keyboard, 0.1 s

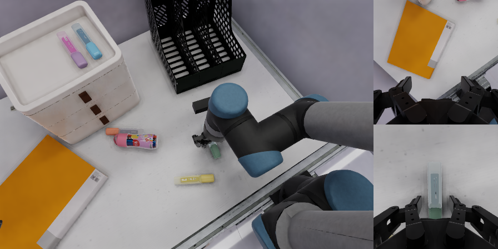R 86 719 221, -1 100 0, 94 0 33, 48. L -349 420 -9, 0 100 -2, 99 0 -14, 85. Camera 744, 1 93 36, 100 -1 0

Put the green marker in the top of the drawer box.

R> r1 x40
